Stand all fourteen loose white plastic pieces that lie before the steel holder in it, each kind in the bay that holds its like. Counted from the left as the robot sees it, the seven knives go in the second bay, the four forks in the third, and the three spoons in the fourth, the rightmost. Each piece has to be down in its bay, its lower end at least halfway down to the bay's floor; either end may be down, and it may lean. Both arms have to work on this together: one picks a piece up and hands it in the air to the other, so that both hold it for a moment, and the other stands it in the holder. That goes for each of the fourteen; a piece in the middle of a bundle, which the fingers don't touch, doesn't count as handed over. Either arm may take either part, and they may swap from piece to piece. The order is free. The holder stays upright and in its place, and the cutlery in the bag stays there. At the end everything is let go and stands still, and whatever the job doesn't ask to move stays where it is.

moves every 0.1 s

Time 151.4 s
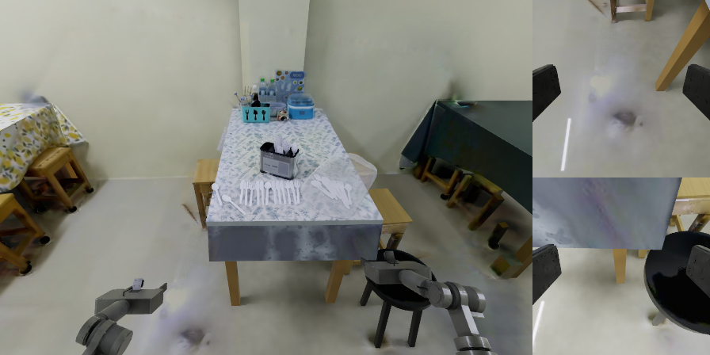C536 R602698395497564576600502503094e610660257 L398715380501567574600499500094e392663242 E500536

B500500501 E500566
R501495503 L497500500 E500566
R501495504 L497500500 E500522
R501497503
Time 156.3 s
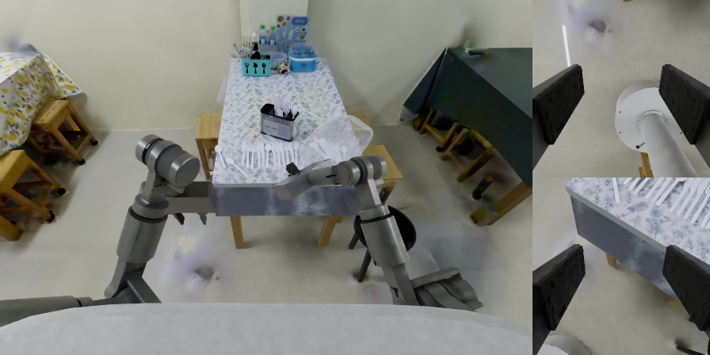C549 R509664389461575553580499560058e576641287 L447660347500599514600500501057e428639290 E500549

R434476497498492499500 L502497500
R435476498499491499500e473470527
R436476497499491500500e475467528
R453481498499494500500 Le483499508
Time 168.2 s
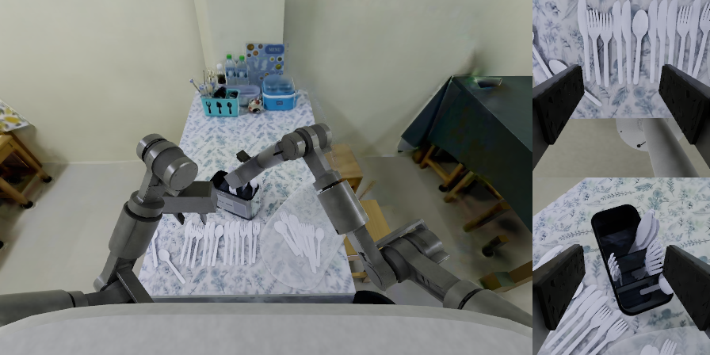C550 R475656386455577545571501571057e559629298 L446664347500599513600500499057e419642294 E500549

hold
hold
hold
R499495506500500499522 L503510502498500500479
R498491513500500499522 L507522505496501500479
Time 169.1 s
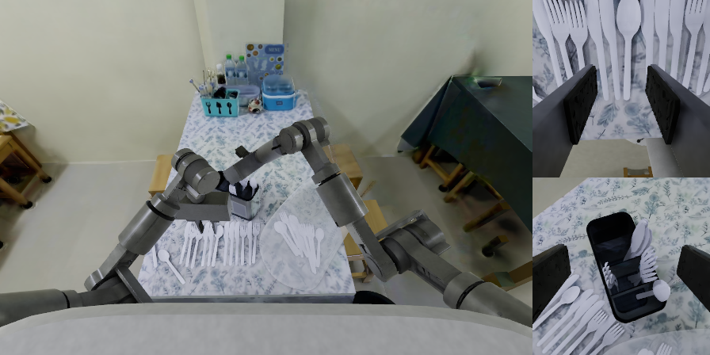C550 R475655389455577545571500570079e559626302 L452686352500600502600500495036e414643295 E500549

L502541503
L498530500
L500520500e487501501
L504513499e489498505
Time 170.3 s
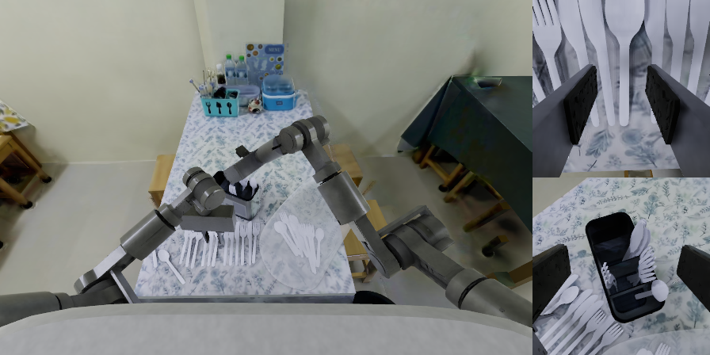C550 R475654390455577545571500570079e561625303 L454704352500600499600500494036e408644294 E500549

L498504500500500500482
L497510499500500500482
L500512499500500500495
L504511500
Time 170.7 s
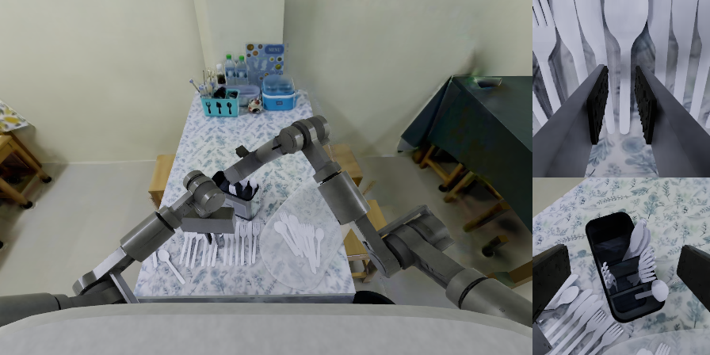C550 R475654390455577545571500570079e561625303 L454707352500600499600500495019e407645293 E500549

L503508500e494497505
L502505500e492496506
hold
hold
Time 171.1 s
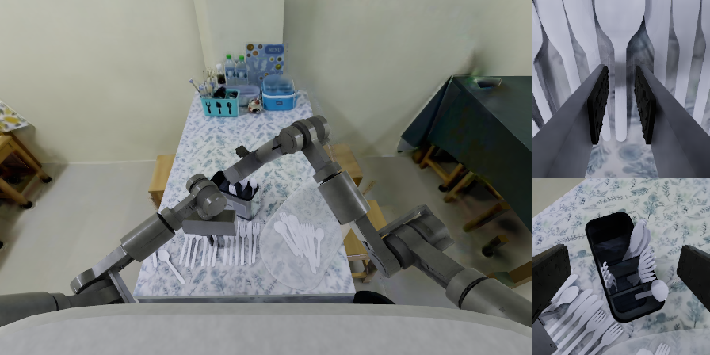C550 R475654390455577545571500570079e561625303 L455710352500600499600500494019e406644294 E500549

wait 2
L501500500
L502502500
L501505500
L501507500
L500506500e495497504
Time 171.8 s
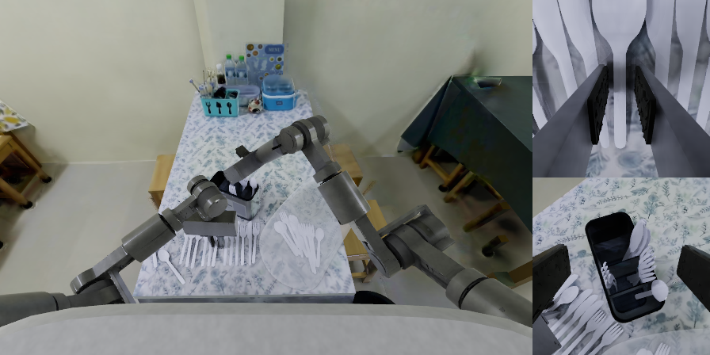C550 R475654390455577545571500570079e561625303 L455712352500600499600500495019e406644294 E500549

L500504499e493496505
L499502500500500501481
L500500500500500501481
L500499500500500500492
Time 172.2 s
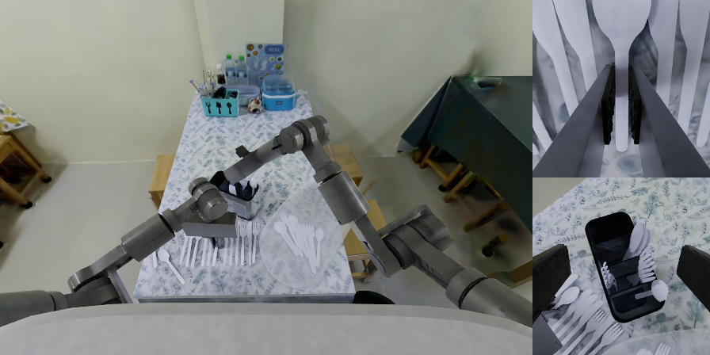C550 R475654390455577545571500570079e561625303 L455713352500600499600500495009e404644295 E500549

L500499500500500500492
L501500500500500500492
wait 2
R499499497497502503460 L500487500
R498498494495504505460 L500475501500501499492
R496498489491507510469 L499460507505509493492
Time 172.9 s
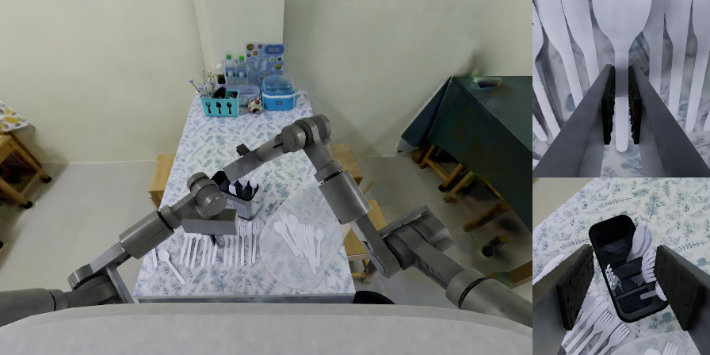C550 R475653389453576544574508566039e561626303 L456706353502600501600498491009e402643296 E500549

R494497484487511515484 L498449511510517488492
R493498482485512518494 L496453513513521484492
R493498480485513519500e505516486 L495460514514524481492
R493498480484513519500e507516485 L494462515514525481492
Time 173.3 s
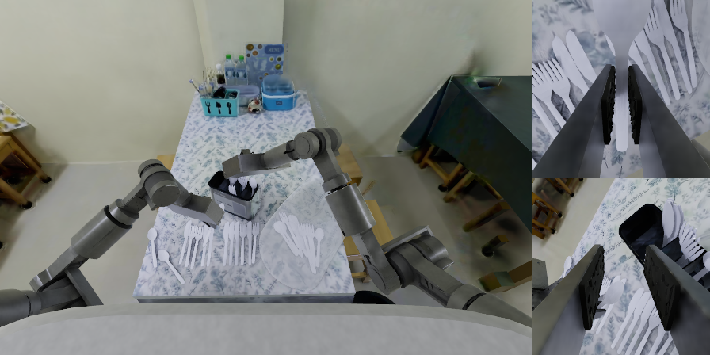C550 R471651380439570537578543545028e561632296 L455686359531594514587478455009e384643295 E500549

R493497481484512518500 L495462515515524481492
R494498482485512517500 L495462514514524481492
R493498482486512517500 L495463514513524482492
R495499487490508512500e508512488 L496472511510516487492
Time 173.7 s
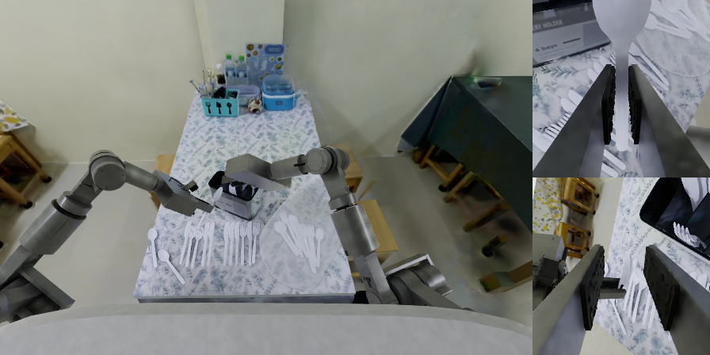C550 R469651374430563535571567521028e560639287 L454672364559579515558471424009e367639293 E500549

R497500491494504507500e514507498 L497480507506510491492
R492507501498502502500 L499490503503506495492
R484513507 L500497501
R482515509
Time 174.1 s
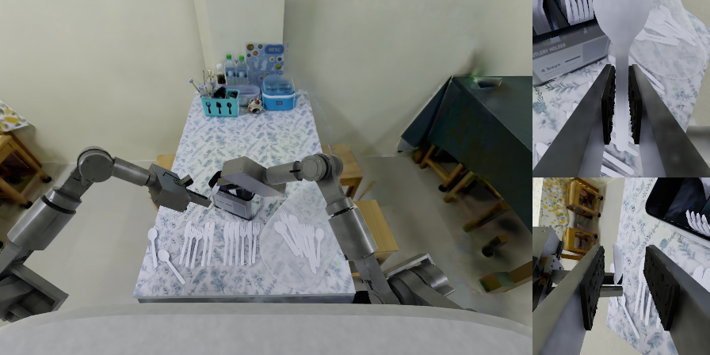C550 R464655374428560535567573514028e562640287 L453667366567573513549470418009e363637293 E500549

R481514508e501493511
R489506504500500501472e505495510
R498500502500500500472
R500500501500500500492
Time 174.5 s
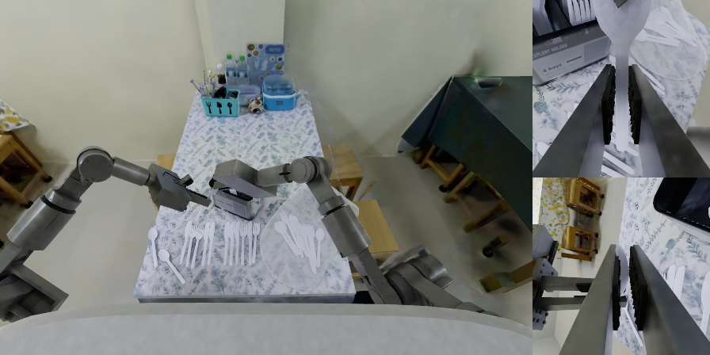C550 R459658375428560535567573514006e562638289 L453666366567573514549470418009e363637293 E500549

R500500500500500500494
R500499500500500500495
R500499500500500500495
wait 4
R500499500500500500507 L500499500500500500516
L500499500500500500516
R503491502504498497500 L492491498500500500505
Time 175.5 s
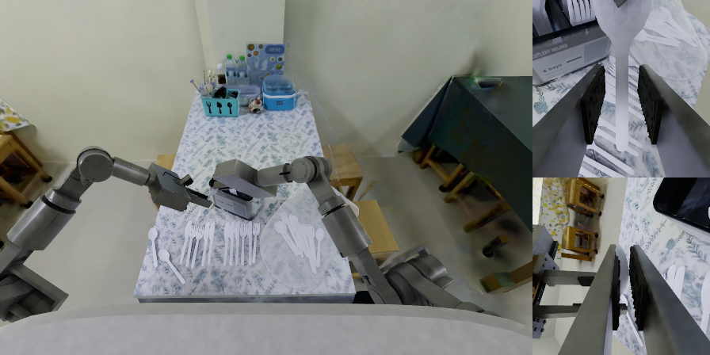C550 R459658375428560535567573514007e562638289 L453666366567573514549470418024e363637293 E500549

R505482505508496494500e513492518 L484482497
R509466509515493490500e516485528 L477491489495489503500
R514454512521491485500 L473504481490478506500
R513454510523491484500 L477516478488473508500
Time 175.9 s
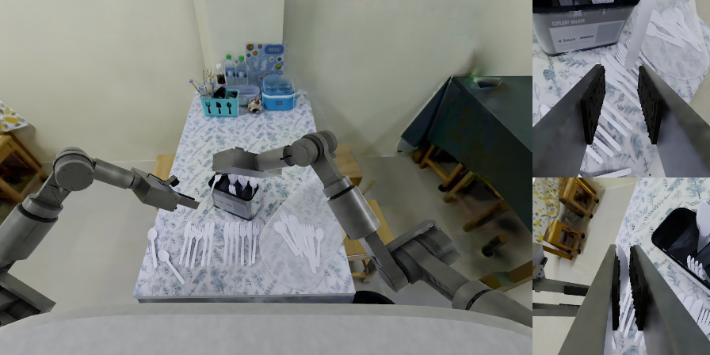C550 R463644378433562541574557535007e566632299 L444663362561577519563467430024e358638289 E500549

R513457507523490484500 L481524477486471508500
R516468507522490485500 L483525476486470508500
R519477509521491485500 L483525477486468509500
R523488510520492486500 L483523477485468509500
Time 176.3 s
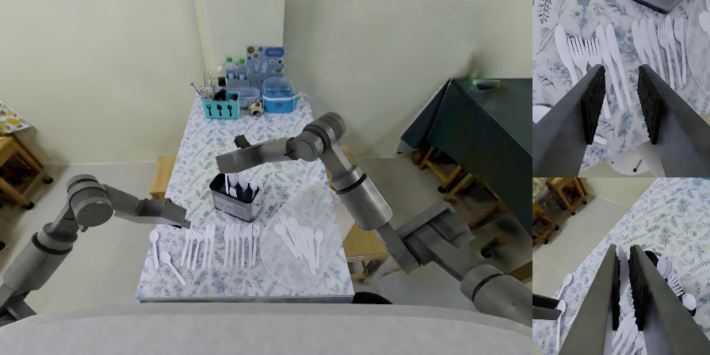C549 R473631384443561555577517562006e575625307 L435676354536590524593468482024e367645282 E500549

R525498511519492487500 L483523476485468509500
R521504509513494491500e516503493 L485523477486468508500e536509486
R514503506508497494500e508504490 L485524476485468508500e537507486
R507510502504499497500 L484523475485469508500
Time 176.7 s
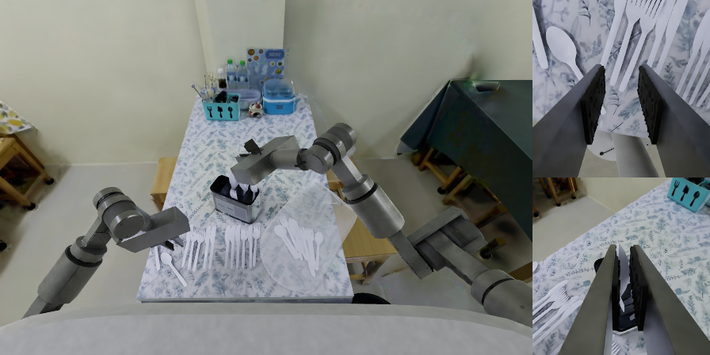C550 R479638385444558560571496570006e582633305 L427693339512598514591483538024e382655272 E500549

R502517501 L484523476486470508500
R502529502 L484531479488475507500
R502540502e502518480 L485538483490480505500
R503551501e502521476 L490534490495489503500
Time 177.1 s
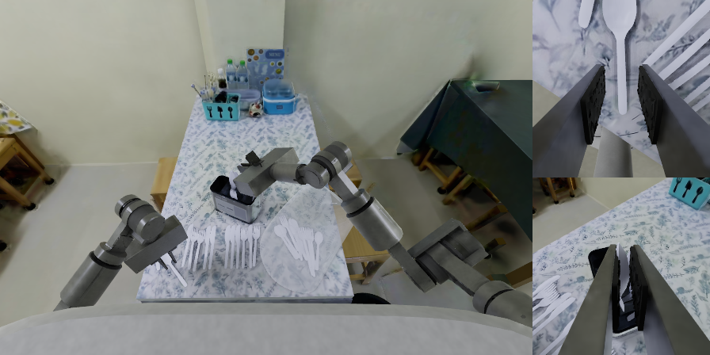C550 R479652386444557560570494571006e584638299 L420708331500600500573500568024e390658267 E500549

R502558500 L495527497e503504487
R502556501 L498518499e503502491
R503552501 L502511499
R502536501 L503506500
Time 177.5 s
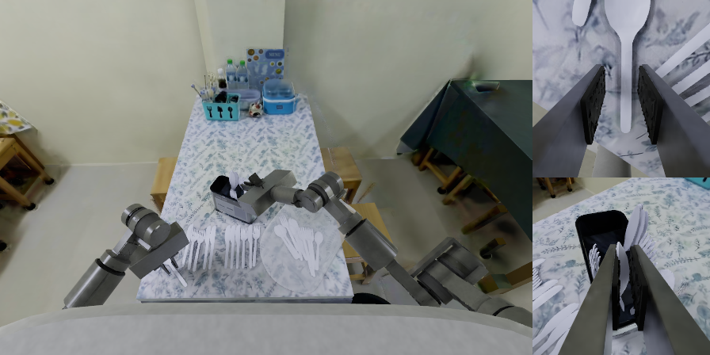C550 R480673387444557560571494570006e585645292 L420715331500600500572501569024e391659264 E500549

R501520500 L502504500
R500509499499500500514 L502503500
R500501500500500500506 L502502500
R499489500 L502502500
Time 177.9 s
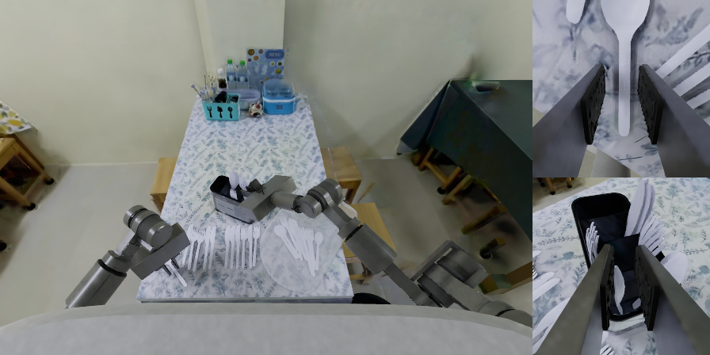C550 R480679386445558560571495571014e585644292 L420716331500600500572501569024e391659264 E500549

R499479500499500500500 L502501500
R493466505491500494540
R487457510484501489540
R484462509487500491540
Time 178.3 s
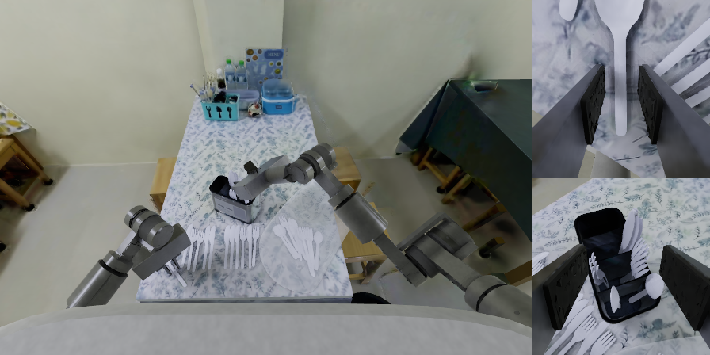C550 R479667389451570552571497570053e578635302 L421717331500600500572501569024e392659263 E500549

R487477505490499493527
R494490502495500497510e481482508
R498497500e492498497
hold
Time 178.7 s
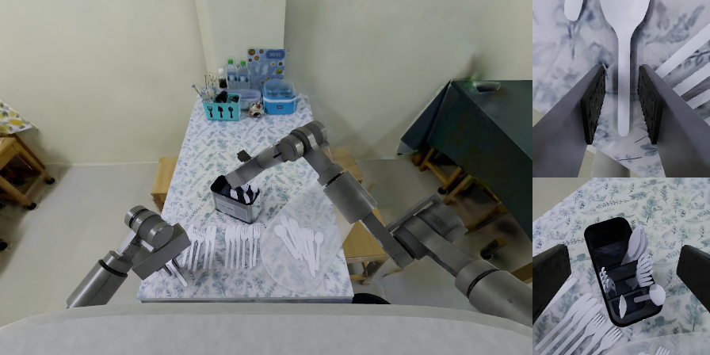C550 R475661390454576546571500570079e570625308 L421717331500600500572501569024e392659263 E500549

hold
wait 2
L501501501
L501503502
L501505501
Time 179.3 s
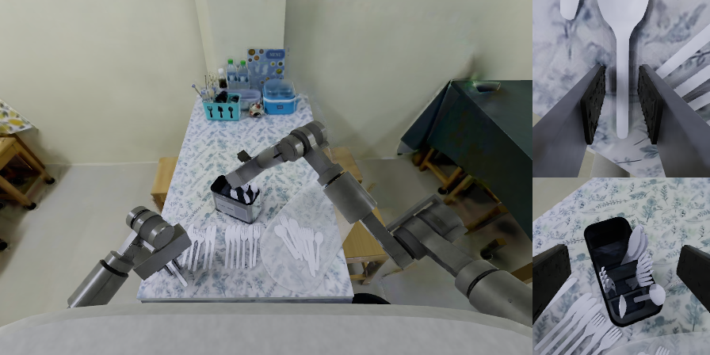C550 R475661390454576546571500570079e570625308 L421718331500600500572501569024e392659263 E500549

L500507500
L500506500
L500504500
L499501500500501500476
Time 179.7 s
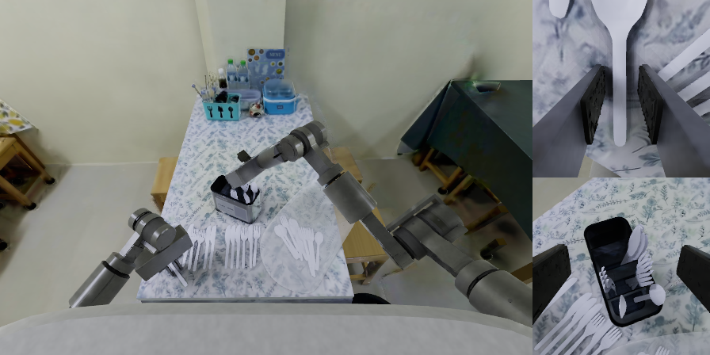C550 R475661390454576546571500571079e570625308 L422720331500600500572500569016e392659263 E500549

L500500500500501500476
L500500500500500500492
L500499500500500500492
L500499500500500500492
hold
R499499498498501501460 L500487500
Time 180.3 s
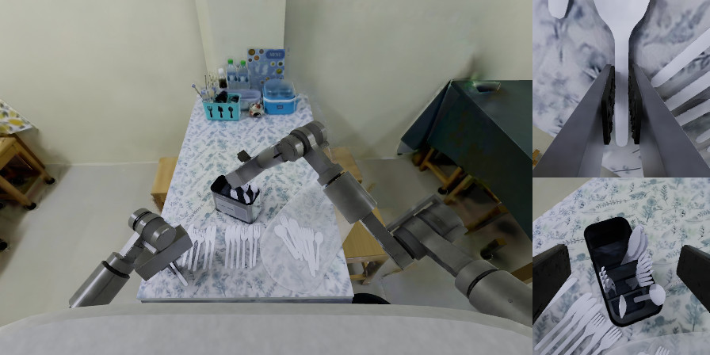C550 R476661390455577546571500570069e570626308 L421719331500600500572501569009e392659263 E500549

R499498496497502503460 L501474501500501499492
R498498493495505506468 L509464510505512496492
R497498491492507509484 L517457519511522494492
R496497489490508512495 L519463524513527493492
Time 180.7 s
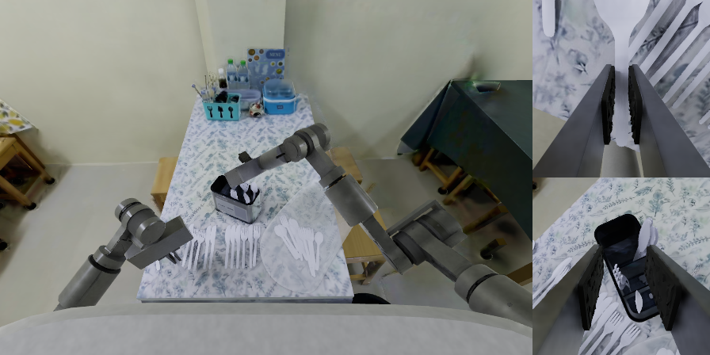C550 R475661388451576543575511565029e569627306 L426706335506600507583491555009e389658267 E500549

R495497487489509514500 L521471525515531492492
R495497486488509514500 L521474525516533492492e474493506
R496497486488510514500 L521474525515533492492e473490508
R495497486488510514500 L522473525515533491492
